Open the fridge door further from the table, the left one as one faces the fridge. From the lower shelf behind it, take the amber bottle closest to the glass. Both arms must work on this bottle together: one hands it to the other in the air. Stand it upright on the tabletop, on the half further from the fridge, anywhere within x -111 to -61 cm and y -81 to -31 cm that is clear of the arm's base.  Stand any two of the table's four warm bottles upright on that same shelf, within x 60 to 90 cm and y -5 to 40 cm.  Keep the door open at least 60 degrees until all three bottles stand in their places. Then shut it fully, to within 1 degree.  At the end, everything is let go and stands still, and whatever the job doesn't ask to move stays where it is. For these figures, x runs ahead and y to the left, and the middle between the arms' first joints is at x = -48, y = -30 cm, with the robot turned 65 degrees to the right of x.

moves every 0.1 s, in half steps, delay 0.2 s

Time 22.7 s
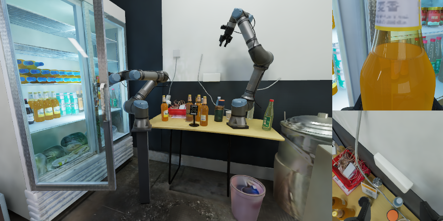C511 R640415659476587543587500549062 L354506616437521575577500564070

R383516473491460494500 L616478617500542500490
R383518473493460494500 L621480610500544500490
R383516473495464495500 L630484600500548500490
R383516472495466495500 L636486593502552500490
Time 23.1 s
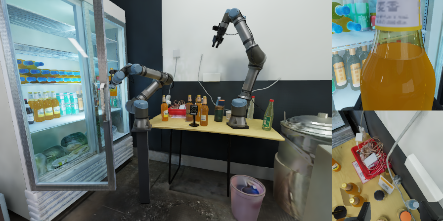C511 R619418654470590531572500569062 L374502637457521588590500544070

R384516470495466495500 L643486580502556500490
R384518470495466495500 L649486573500558500490
R384516470497470495500 L655486556500558498490
R384516470499472496500 L659486547500560498490
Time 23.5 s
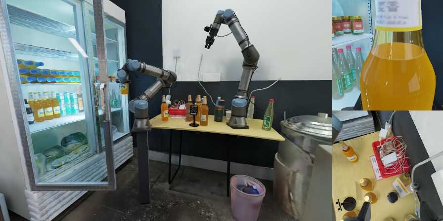C511 R598421649467592522556500583062 L400500653489521597599501511070

R384516468499474498500 L661484531500562498490
R384516468499472498500 L666484522500564500490
R384516468498474500500 L665484505500564500490
R384518468500474500500 L665486497500562498490
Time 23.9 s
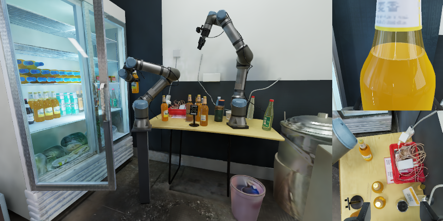C511 R577424643466593515541500591062 L429497660527521594596500473070

R385520466500476500500 L665484483500562498490
R385518464500476500500 L665484474500562498490
R387522464500478500500 L662484461500560498490
R389528465500478500500 L659486456500558498490
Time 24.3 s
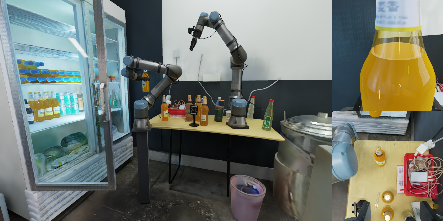C511 R557427638464593510526500596062 L459495657561521577578501438070

R399534467500480500500 L655486447500556498490
R408538471500480498500 L654486441500556500490
R425540478500482498500 L648490433498552500490
R434544482499484496500 L648492427498550500490
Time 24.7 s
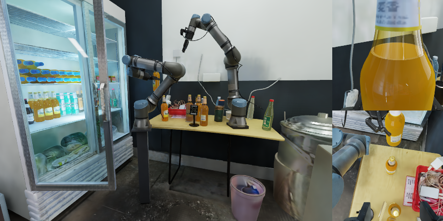C511 R538433632463593505514500599062 L488493648584521550551501414070

R453542489499488496500 L629498428499544498490
R463544491499488494500 L616498431500540498490
R481528495501492496500 L585502447499530498490
R490514498 L571502455498526500490
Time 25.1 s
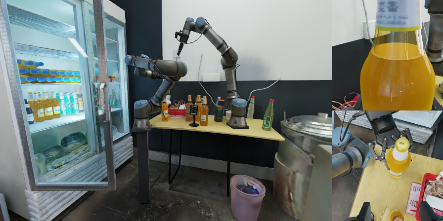C511 R529440629465594502505500600062 L512492636595521524524501403070

L536502478498512500490
L516500492498506500490
hold
hold
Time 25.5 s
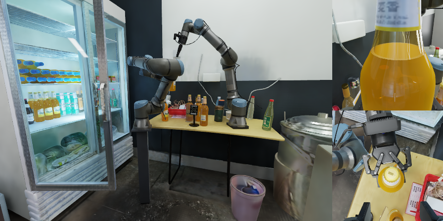C511 R528442629466594501503500600062 L521492630597522514514501401070

hold
hold
R484528500
R465556500
R455574499
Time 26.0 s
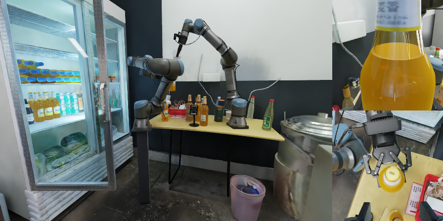C511 R527443629466594501503500600062 L521492630597521513514500401070

R459568498
R463562499
R465558500
R467550500
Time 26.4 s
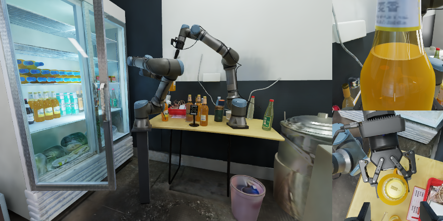C511 R519456629466594501503500600062 L521492630597521513514500401070

R471546499
R482528500500502500460
R492516500498502500460
R498504500498500500460
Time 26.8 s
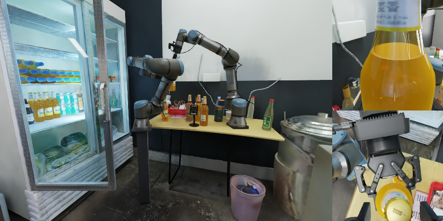C511 R514464629466594501503500600060 L521492630597521513514500401070

R499504498500500500460
R499504496500498500466
R499504498500500500466
R499504498499500498466
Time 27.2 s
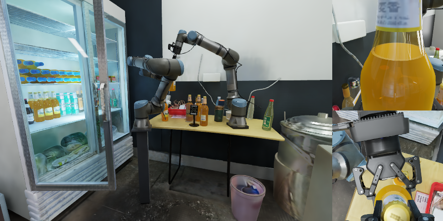C511 R514464629465594502504500600034 L521492630597521513513500401071

R499504498
R499504498
R499504498
R499504498
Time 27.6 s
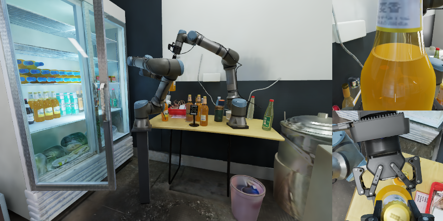C511 R514464629466594501504500600034 L521492630597521513513500401070

R499504498
R499504498
R499504498
R499504498 L498500500500500500518
R499504498 L498500500500500500518
R499504498 L486500499500500500518
L474502496500500500511
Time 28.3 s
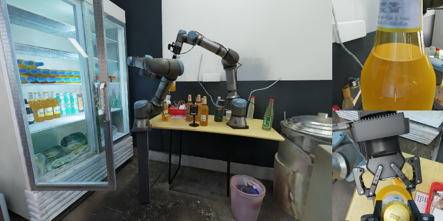C511 R514464629466594501504500600034 L521492630597521513514500401077

L445502491
L423502487
R527496492500492502490 L397506485501508504500
R553494486500486502490 L384512484500514508500
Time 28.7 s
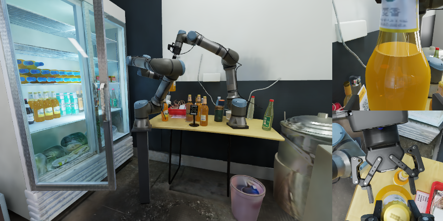C511 R514465629467594501504500600034 L513492629597521514514500401088

R597490474500474502490 L384554496498520516500
R619484469500468500490 L388590510499520522500
R647486462500460500490 L409628525499518522500
R656486460500458500490 L424636531500512518500
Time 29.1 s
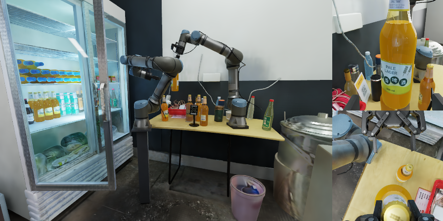C511 R528464625466594496490501600034 L492500629595530504504500400088

R664494460501456502490 L442646537498506516500
R664498462501456502490 L445648540499504514500
R665514466500458500490 L453648542499502514500
R662524468500458500490 L455648542499502512500
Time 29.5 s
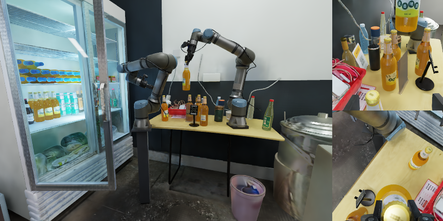C511 R556463618468594488464500593034 L480525635591541499499500400088

R656544466500458500490 L466636537499502512500
R653556463500456502490 L472624530499502512500
R639580460500454500490 L498594518500504510500
R630594458500452500490 L514572510501504506500
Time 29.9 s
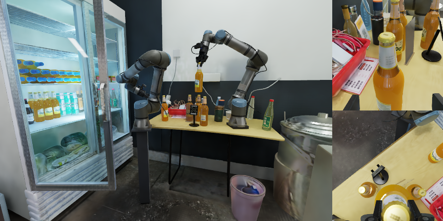C511 R584469612473594480441500581034 L472550643588547498498500400088

R609616457500450500490 L518538502
R597626458500450500490 L509518498
R574642460500448502490 L501502496
R559648461500446502490
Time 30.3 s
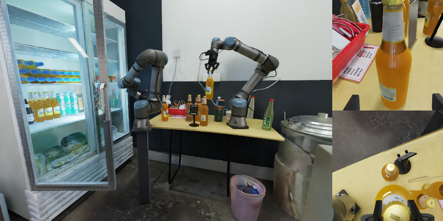C511 R605489604481594472419501559034 L474559645587550497497501400088

R540644464500446502490
R530634468500448500490
R515614481500464500490
R509602490500480500490
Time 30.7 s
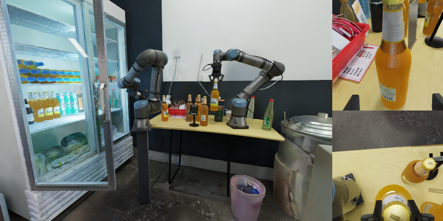C511 R614515598490594467404500529034 L474559644587550497497500400088

R503592497
R502592499
R500574500
R500558500
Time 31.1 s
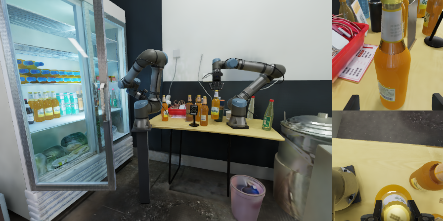C511 R615533596493594466402500521034 L474559644587550497496500400088

R500530500
R502514500
hold
hold
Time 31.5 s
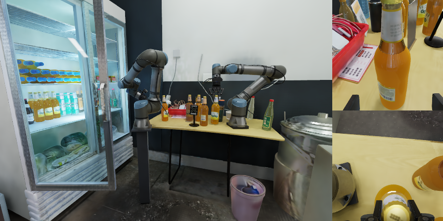C511 R615540596493594466402500521034 L474559644587550497496500400088

R500502500
R500504500
R500506500
R500506500
R500504500
R500504500
R500504500
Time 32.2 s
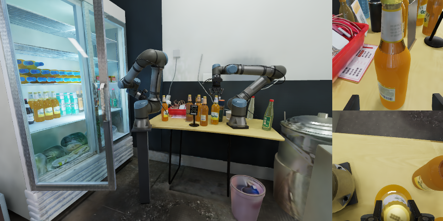C511 R615541596493594466402500521034 L474559644587550497496500400088

R500506500
R500506500
R500506500
R500506500
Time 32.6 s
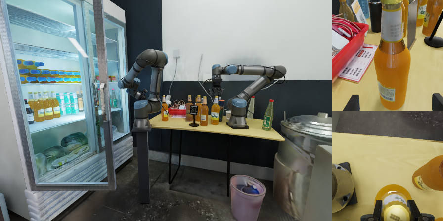C511 R615542596493594466402500521034 L474559644587550497496500400088

R502508500
R500500500
R500500500
R500498500
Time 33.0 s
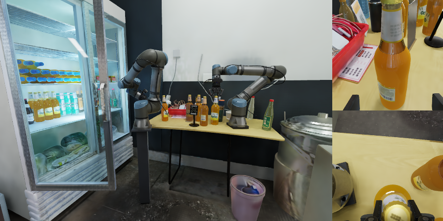C511 R615542596492594466402499521034 L474559644587550497496500400088

hold
hold
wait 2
R500500500500500502536 L527510500
R500498500500500502536 L552520498
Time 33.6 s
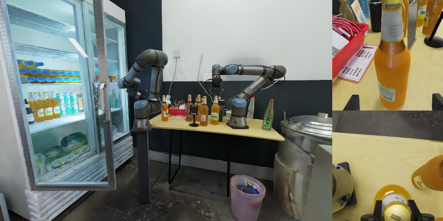C511 R615542596493594466402500521034 L474559644587550497496500400088

R500498500500500502536 L575528498
R502500500500500500527 L575530498
R502484507500500500514 L568526498
R503470511 L560522498
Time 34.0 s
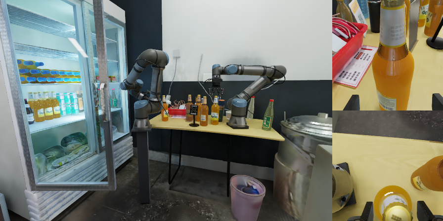C511 R615541596492594466402499521069 L485563644587550497496500400088

R505440522 L554518499
R506422526 L556518499
R506402526 L550516498
R505400522 L546516499
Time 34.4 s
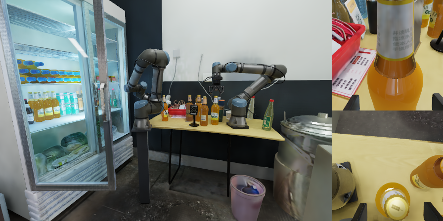C511 R615532599492594466402499521070 L495567644587550497496501400088

R505412514 L527510498498500500460
R503426511 L515504499498500500460
R501460504 L502500500500500500460
R500482502 L502500500500500500460
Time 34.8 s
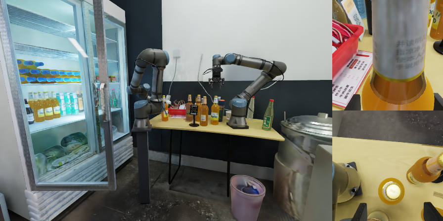C511 R616516602492594466402499521070 L501569643587550497497500400070

L500488500500500500460
L500474500500500500460
L500456502
L499450504
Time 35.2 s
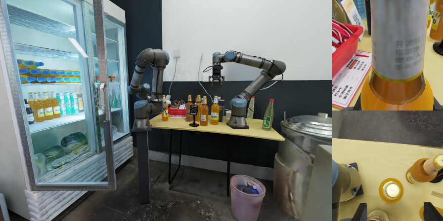C511 R616514603492594466402499521070 L501568643587550497496499400071

L500464502
L500484502
hold
hold
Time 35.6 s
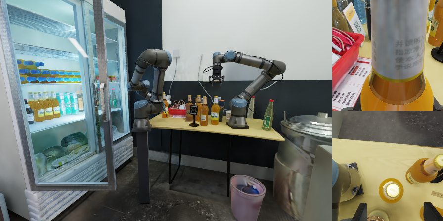C511 R616514603492594466402499521070 L501561643587550497496500400071

hold
L479472511500484500490
L460446519500470500490
L412440540502450500490
L380454553502444500490
L348478560500438500490
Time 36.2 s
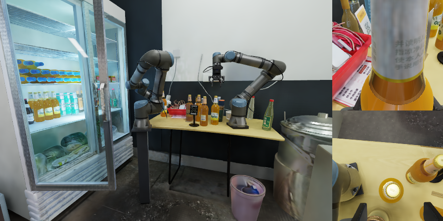C511 R616514603492594466402499521070 L495554646586550510511500401071

L343490552500438500490
L336502540500440500490
L334506530500440500490
L332510514500442500490
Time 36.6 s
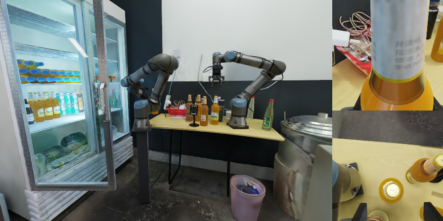C511 R616514603492594466402499521070 L470552655578550538544500410071

L330512504500440500490
L332510490500440500490
L332510482500440498490
L335510468500442500490
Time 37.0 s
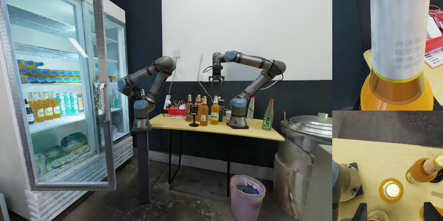C511 R616514603492594466402499521070 L436554657555550567577500436071

L335510458500442500490
L341506445500440500490
L342504437500440498490
L348502424500440498490
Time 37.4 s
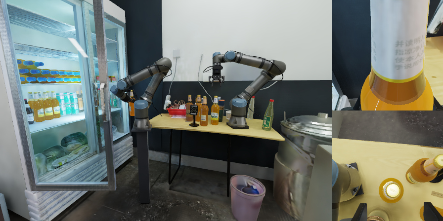C511 R616514603492594466402499521070 L406555650528550582595500468071

L352502416500442500490
L358500406500444500490
L363498403500444500490
L370494392500446500490
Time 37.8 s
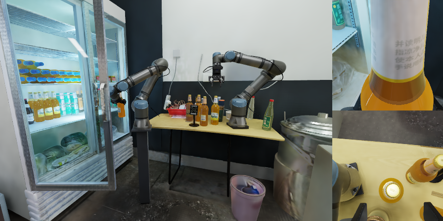C511 R616514603492594466402499521070 L379555636496550586600500504071

L373492389500446500490
L377490379500448500490
L380488378502448500490
L387488374502450500490
